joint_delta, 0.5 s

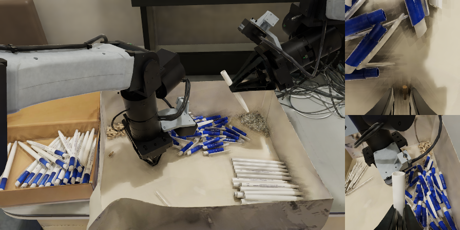R joints 4 131 113 -77 -63 -81, 421 -155 148, -10 89 -44, 97 -1 -23, 8. L joints -40 138 115 -62 -1 26, 372 21 9, 7 -5 -100, -91 -41 -4, 18. Camera -34 -11 492, 74 -3 -67, -7 -100 -3

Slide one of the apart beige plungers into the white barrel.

R500500500500500500492 L500497476488501500501
